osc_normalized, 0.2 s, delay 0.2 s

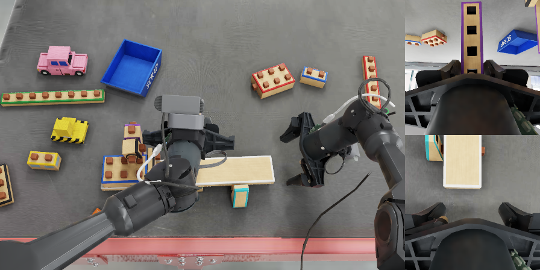R 340 -243 53, 7 40 -92, 100 2 9, 84. L 361 -21 188, 79 -14 -59, 13 99 -6, 31. Camera -6 -4 840, 46 -5 -88, -4 -100 3

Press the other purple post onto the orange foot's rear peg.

[-0.012, 0.033, 0.007, 0.048, 0.043, -0.011, -1.00, -0.001, 0.001, 0.002, -0.006, -0.005, -0.001, 1.00]
